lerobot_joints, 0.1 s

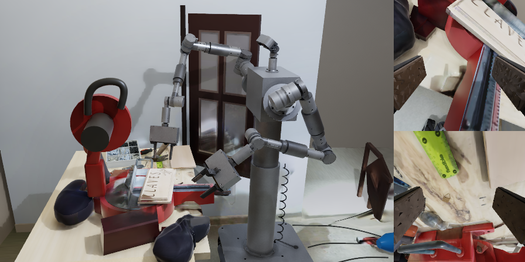R joints 13 80 -22 -78 -67 -33 2, 511 -31 68, 11 28 -95, -95 32 -1, 78. L joints 115 129 -84 -136 9 57 -24, 366 436 132, 78 -1 -63, 31 -87 39, 78. Camera 512 1712 847, -10 -93 -34, -99 10 0
{"right_j1.pos": 12.9, "right_j2.pos": 80.4, "right_j3.pos": -22.4, "right_j4.pos": -77.9, "right_j5.pos": -66.9, "right_j6.pos": -32.6, "right_j7.pos": 2.1, "right_grip.pos": 100, "left_j1.pos": 115.5, "left_j2.pos": 129.5, "left_j3.pos": -84.1, "left_j4.pos": -136.3, "left_j5.pos": 8.8, "left_j6.pos": 57.3, "left_j7.pos": -23.7, "left_grip.pos": 100}

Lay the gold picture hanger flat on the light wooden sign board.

{"right_j1.pos": 10.6, "right_j2.pos": 84.0, "right_j3.pos": -17.0, "right_j4.pos": -71.3, "right_j5.pos": -69.6, "right_j6.pos": -41.7, "right_j7.pos": 11.6, "right_grip.pos": 100, "left_j1.pos": 115.7, "left_j2.pos": 129.2, "left_j3.pos": -84.4, "left_j4.pos": -136.4, "left_j5.pos": 8.4, "left_j6.pos": 57.2, "left_j7.pos": -23.6, "left_grip.pos": 100}
